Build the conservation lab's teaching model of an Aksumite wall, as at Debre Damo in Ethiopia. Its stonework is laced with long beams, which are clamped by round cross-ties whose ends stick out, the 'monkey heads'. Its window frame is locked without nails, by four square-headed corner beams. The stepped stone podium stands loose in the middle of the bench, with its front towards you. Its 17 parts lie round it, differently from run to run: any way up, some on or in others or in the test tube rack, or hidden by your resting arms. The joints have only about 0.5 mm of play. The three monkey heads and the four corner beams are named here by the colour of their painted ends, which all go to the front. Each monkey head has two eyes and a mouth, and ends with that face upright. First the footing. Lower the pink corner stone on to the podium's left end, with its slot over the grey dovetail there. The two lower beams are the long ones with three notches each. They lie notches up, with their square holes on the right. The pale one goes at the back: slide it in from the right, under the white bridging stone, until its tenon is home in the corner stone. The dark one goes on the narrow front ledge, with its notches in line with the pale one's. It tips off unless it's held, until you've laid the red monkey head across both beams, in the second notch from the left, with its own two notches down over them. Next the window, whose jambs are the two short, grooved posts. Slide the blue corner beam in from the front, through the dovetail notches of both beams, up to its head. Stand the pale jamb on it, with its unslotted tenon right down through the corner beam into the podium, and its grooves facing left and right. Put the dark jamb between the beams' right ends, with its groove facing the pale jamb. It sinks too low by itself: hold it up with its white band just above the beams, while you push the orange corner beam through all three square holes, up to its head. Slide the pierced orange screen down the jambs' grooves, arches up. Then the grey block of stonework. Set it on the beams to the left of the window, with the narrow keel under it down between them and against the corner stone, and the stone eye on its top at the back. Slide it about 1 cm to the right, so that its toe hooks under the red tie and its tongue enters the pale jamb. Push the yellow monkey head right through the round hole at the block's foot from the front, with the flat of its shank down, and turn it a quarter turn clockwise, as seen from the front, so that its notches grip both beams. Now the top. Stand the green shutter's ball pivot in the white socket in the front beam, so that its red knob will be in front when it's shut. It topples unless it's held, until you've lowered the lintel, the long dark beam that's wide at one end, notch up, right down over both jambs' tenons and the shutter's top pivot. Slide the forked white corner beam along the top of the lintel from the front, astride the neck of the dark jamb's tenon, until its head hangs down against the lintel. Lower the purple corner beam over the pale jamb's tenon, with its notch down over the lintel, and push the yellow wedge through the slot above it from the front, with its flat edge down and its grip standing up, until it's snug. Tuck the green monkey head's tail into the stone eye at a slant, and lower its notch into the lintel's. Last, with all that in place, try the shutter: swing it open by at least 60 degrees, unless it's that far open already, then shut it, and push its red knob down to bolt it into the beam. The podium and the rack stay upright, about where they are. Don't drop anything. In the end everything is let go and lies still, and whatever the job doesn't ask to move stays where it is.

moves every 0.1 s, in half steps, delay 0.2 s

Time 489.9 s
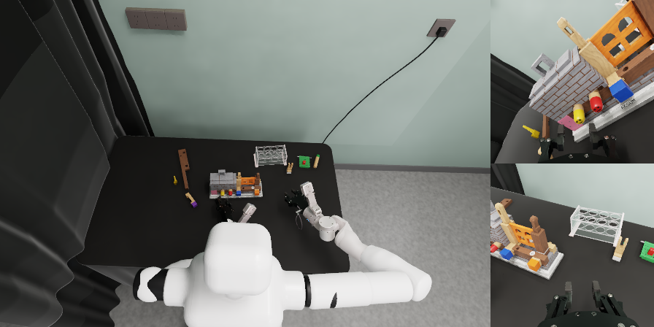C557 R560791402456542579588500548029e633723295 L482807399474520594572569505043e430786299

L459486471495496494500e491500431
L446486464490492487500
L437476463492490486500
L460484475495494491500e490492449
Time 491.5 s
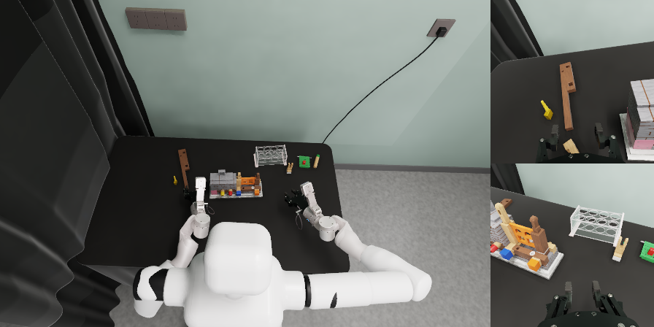C557 R560791402456542579588500548029e633723295 L448800413474543586596519520053e426786287

L482508545506494488500
L486518560505494483500
L479522570505494481500
L486512550504496486500
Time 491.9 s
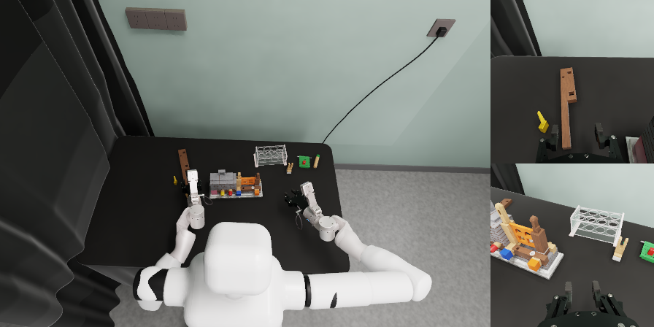C557 R560791402456542579588500548029e633723295 L444802421475543587597509524053e427786292

L481520543499496493500
L477532551498496494500
L471534556498496494500
L481524540498496494500
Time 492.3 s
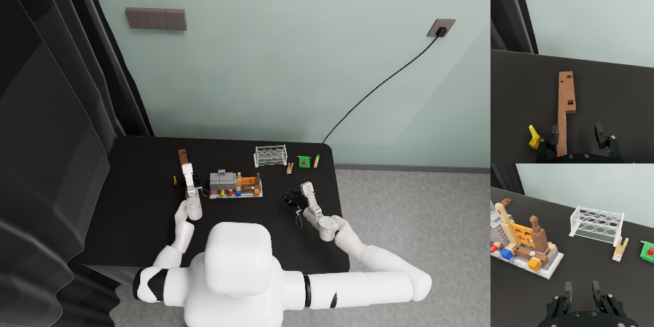C557 R560791402456542579588500548029e633723295 L440808433476544586596500527053e429786300

L482520532496498498500
L485522530
L483520526497498500500
L485516522496498501500e509496521
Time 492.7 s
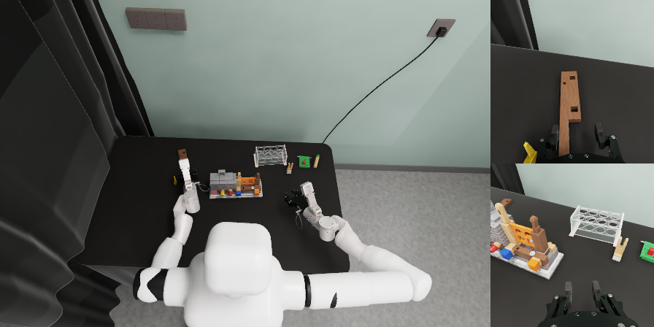C557 R560791402456542579588500548029e633723295 L436813440476547585596499528053e430785306

L489510519
L492510516
L493508513499498498500
L493506513
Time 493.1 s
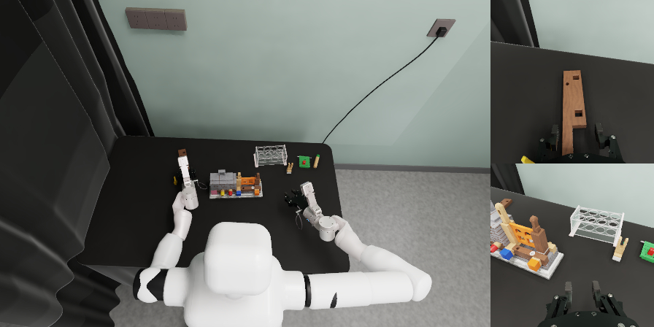C557 R560791402456542579588500548029e633723295 L434816443475549584596500528053e431784310

L494506512497500500500
L494508512
L496504511
L497500505
